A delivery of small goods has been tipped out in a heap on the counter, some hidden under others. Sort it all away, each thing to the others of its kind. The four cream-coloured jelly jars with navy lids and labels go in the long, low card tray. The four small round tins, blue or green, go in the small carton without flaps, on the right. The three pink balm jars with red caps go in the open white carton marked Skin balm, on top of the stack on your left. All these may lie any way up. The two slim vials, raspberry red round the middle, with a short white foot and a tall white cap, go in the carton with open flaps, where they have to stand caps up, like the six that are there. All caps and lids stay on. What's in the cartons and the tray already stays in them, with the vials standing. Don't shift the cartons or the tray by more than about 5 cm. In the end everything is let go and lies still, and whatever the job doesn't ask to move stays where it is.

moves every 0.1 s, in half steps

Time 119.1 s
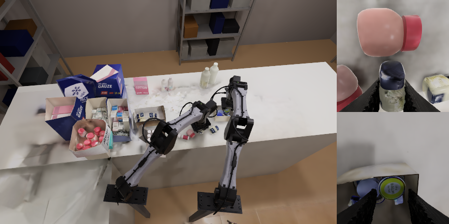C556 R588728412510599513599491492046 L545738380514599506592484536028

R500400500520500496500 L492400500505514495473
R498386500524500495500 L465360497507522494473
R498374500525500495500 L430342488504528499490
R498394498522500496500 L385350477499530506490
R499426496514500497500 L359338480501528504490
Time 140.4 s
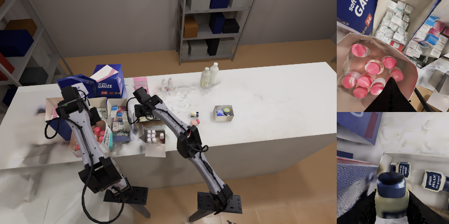C556 R454718399464586536592528526038 L408679359488594533589495546000

R494494501
R498498498
hold
hold
hold
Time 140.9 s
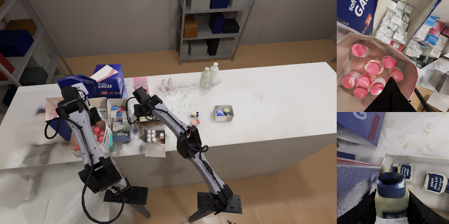C556 R453718399463585537592528527038 L408679359488594533589495546000

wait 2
R500520498497500496490
R498540498495500495490
R498552498493500493490
R498566498492500491490
R500564500493500493490
R500550502495500495490
R499530504
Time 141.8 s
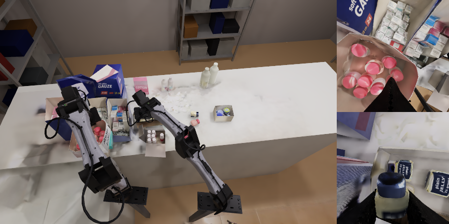C556 R453725398466588534593526526038 L408679359488594533589495546000

R500528502
R500526502
R500520502
R500520502497500496514
R500520502497500496508
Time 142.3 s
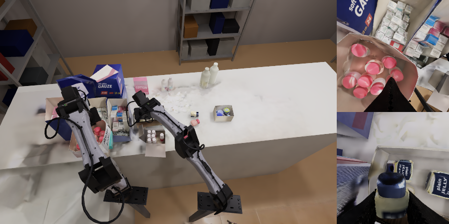C556 R452727398466588533593526526043 L408679359488594533589495546000

R500516502498500498507
R505506497
R505498497
R505498497
R504498497
R504478497502502500500
R504458497505500503500
R508412498510502508500 L523496503500502498514
R510366500515502513500 L547492509499504496507
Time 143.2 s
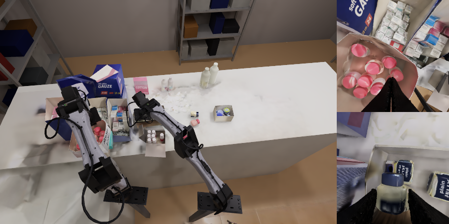C556 R452728398466588533593526526046 L409679359489594533589494546006

R539322510522508518500 L593492516498510490507
R565294519524512520500 L633492520495514485500
R604308530519520514500 L657502517492514483508
R636336548514528509500 L664510514490512482506
R665390550504532501500 L660526512489506484508
